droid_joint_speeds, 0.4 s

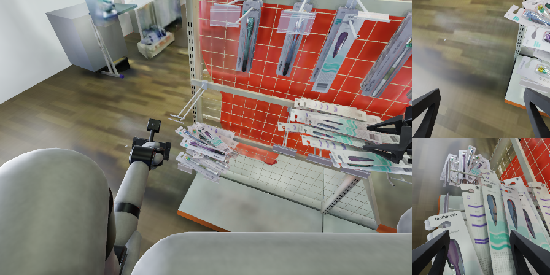R joints 33 58 50 -113 29 -5 -74, 449 -386 904, 56 66 -50, 83 -45 33, 62. L joints 5 14 -1 -98 0 41 0, 598 272 695, 75 12 -66, -3 -98 -21, 89. Torso joints 707. Base. Camera 62 60 1305, 69 0 -72, 1 -100 0

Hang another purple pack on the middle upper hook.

[-0.16, 0.43, -0.17, 0.12, -0.13, 0.14, -0.30, 0.29, 0.00, 0.00, 0.00, 0.00, 0.00, 0.00, 0.00, 0.01, 0.000, 0.000, 0.000, 0.000]
